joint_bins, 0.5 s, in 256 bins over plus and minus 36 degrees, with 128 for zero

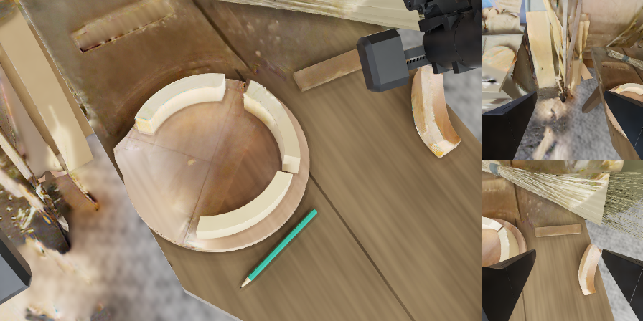R joints -10 81 66 -43 1 3, 355 -315 172, 52 -11 -84, -22 -98 -2, 86. L joints 2 69 75 -43 1 -1, 356 258 306, 80 1 -61, 2 -100 2, 86. Camera 114 81 789, 34 -21 -92, -53 -85 0

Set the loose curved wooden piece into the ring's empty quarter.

100 161 110 131 130 136 255 128 128 128 128 128 128 254
